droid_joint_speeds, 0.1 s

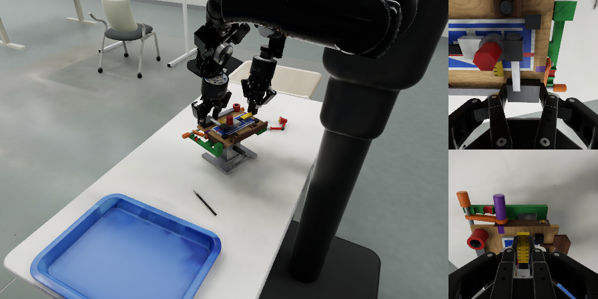R joints 93 -3 -34 84 110 -33 3, 305 -13 168, 7 22 -97, -96 28 0, 17. L joints -94 3 34 -73 23 -20 25, 402 102 157, 23 -10 -97, 29 96 -3, 50. Camera -76 807 677, 41 -69 -60, -86 -52 1

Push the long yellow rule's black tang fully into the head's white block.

[0.00, 0.00, 0.02, -0.01, -0.01, -0.02, 0.00, 1.00, 0.00, 0.00, 0.00, 0.00, 0.00, 0.00, 0.00, 0.57]
